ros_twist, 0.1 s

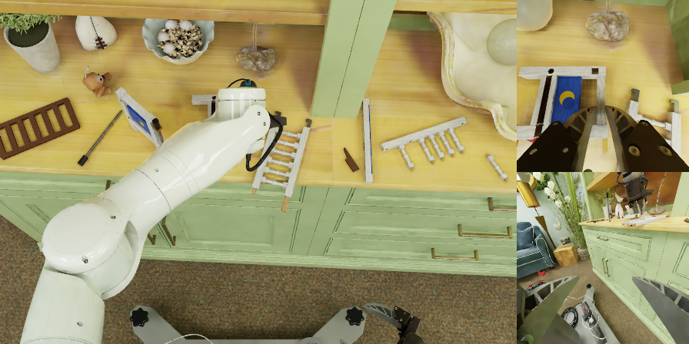R 222 -215 -12, 55 78 -29, 78 -61 -16, 78. L 646 -8 30, 48 -1 -88, 1 -100 1, 12. Camera 85 -26 1048, 40 0 -92, 0 -100 0

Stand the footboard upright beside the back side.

right_twist: {linear: {x: 0.000, y: 0.000, z: 0.000}, angular: {x: 0.00, y: 0.00, z: 0.00}}
right_gripper: {position: 0.078}
left_twist: {linear: {x: -0.074, y: -0.131, z: 0.124}, angular: {x: -0.64, y: -0.04, z: 0.00}}
left_gripper: {position: 0.000}
